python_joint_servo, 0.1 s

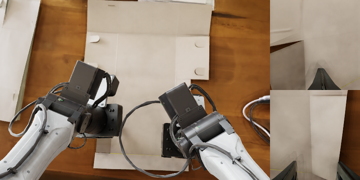R joints 33 92 51 -45 -6 33, 216 -71 24, -1 12 -99, 0 -99 -12, 49. L joints -19 95 47 -32 26 -23, 249 66 15, -1 -47 -88, 3 -88 47, 0. Camera 153 21 951, 19 1 -98, 5 -100 0
right.servo_j([0.570, 1.613, 0.890, -0.791, -0.104, 0.572])
right.gripper.move(0.049)
left.servo_j([-0.331, 1.667, 0.820, -0.562, 0.456, -0.396])
left.gripper.move(0.000)

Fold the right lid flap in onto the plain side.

right.servo_j([0.610, 1.588, 0.937, -0.800, -0.168, 0.625])
right.gripper.move(0.041)
left.servo_j([-0.329, 1.685, 0.809, -0.551, 0.414, -0.386])
